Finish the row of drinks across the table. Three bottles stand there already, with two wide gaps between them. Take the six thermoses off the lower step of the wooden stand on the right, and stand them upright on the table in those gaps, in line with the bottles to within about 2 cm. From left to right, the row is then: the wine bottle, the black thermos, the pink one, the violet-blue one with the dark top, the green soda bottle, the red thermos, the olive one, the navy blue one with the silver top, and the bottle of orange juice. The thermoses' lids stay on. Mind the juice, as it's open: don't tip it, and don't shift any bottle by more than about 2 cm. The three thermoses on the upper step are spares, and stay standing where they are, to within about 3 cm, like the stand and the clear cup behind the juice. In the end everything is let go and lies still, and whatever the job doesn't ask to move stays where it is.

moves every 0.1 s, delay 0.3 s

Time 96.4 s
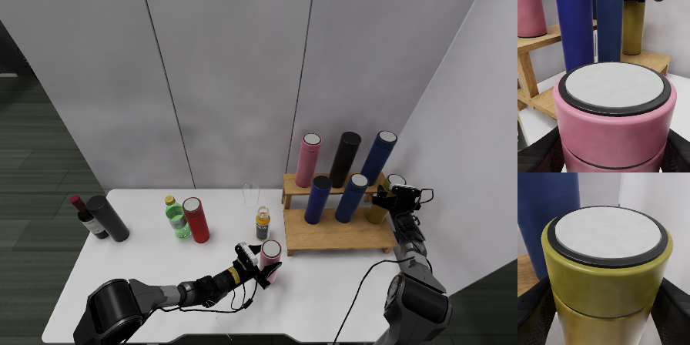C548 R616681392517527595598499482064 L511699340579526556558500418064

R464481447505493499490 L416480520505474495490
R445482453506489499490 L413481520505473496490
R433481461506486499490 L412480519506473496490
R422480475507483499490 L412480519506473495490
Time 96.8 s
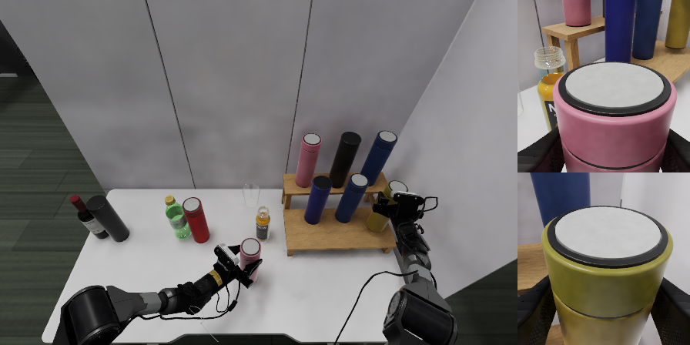C548 R611678380516528595599500483064 L493699342568528568571500429064

R416481483507482499490 L412481518507473496490
R414483488506482499490 L412482517507473496490
R416483490506483500490 L411483516507473497490
R418485490505484501490 L411483516506473498490
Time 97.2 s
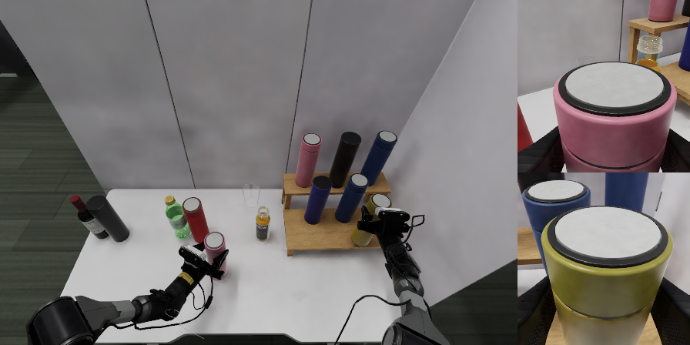C548 R590677368504528596600500496064 L465699348545528585588500453064

R420487490505484501490 L411484515506474498490
R421487489504485501490 L411485514506474498490
R421487489505485501490 L412487513506474499490
R421487489505485501490 L418486512507476499490
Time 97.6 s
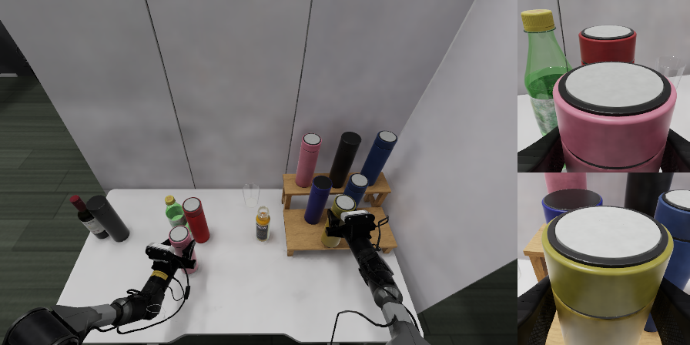C548 R558676366482526595598499519064 L432698355514527595599501485064

R422486489505485502490 L421486511507477500490
R426488491504486502490 L437486511507482500490
R431486494504487502490 L451484511507486500490
R441489496505489502490 L472483508507493500490
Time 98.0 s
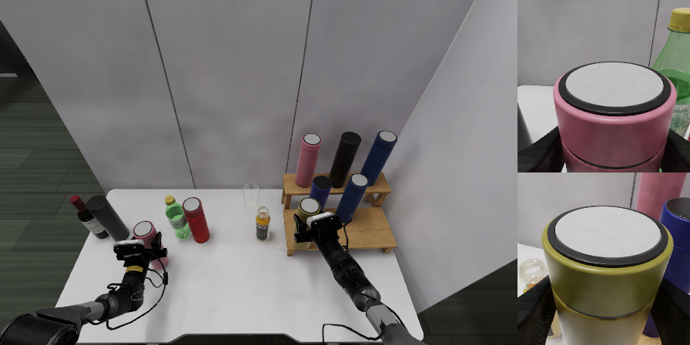C548 R534676363467526591594499534064 L407699359489527596599501511064

R450493497506490503490 L487483506507497501490
R452509497506491503490 L496484505506499501490
R450521498507490504490 L498485505506500501490
R448527498508490504490 L498484505506500501490
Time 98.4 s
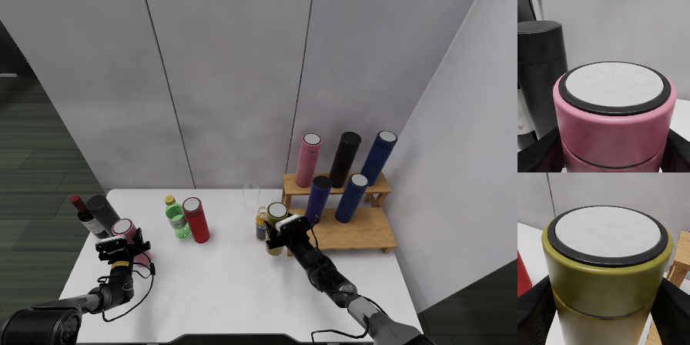C548 R509679361453529583587500549064 L392699361475526593597500526064

R450530497507491504490 L498485504506499501490
R457517496507492504490 L498486503505499500490
R464502498507494505490 L498489502504499500490
R478487501508496506490 L499493501
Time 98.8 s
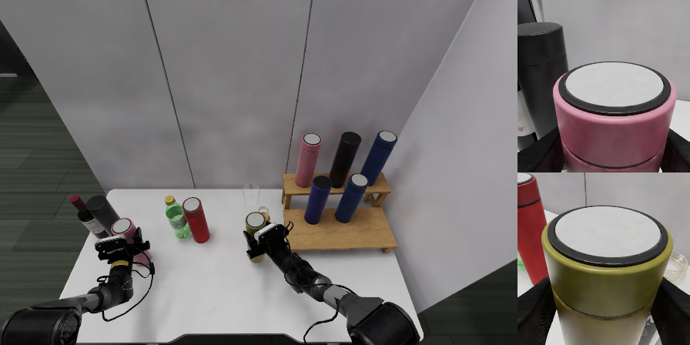C548 R492694359443530577580499559064 L392698361475525594597500526064

R488483503507498505490 L499495500
R495483503506500504490 L499497500
R497483503505500504490
R497483503505500504490
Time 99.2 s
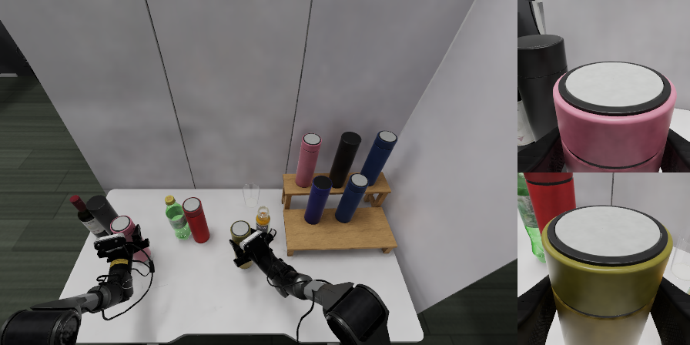C548 R484699358439528574577499564064 L392696362475522594597500526064

R497483503505500504490
R498484503505500504490
R498487502504500504490
R499491501503500502490
